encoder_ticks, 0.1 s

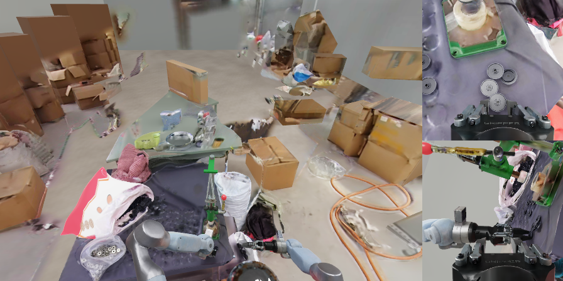R joints -6 55 -60 38 95 -33 -88, 522 -106 102, 3 100 6, 34 5 -94, 44. L joints -42 -65 108 -95 -139 15 -31, 523 90 2, 32 -12 -94, -34 -94 0, 31. Camera -151 98 1282, 84 -1 -55, -2 -100 0
1984,2671,1364,2477,3132,1675,1052,44,1575,1312,3273,965,461,2214,1692,31

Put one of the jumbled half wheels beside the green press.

1984,2671,1364,2477,3132,1675,1052,44,1550,1329,3258,944,454,2235,1676,21
